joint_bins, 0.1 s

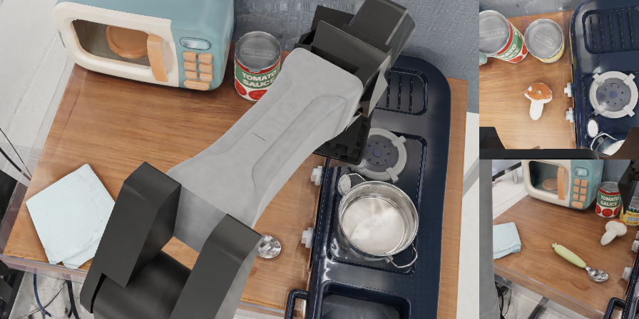R joints -24 102 84 -54 -11 -16, 337 -132 117, 35 4 -94, -10 -99 -8, 48. Camera -26 -103 822, 44 7 -90, 17 -99 0

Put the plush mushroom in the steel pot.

134 128 122 135 134 139 165
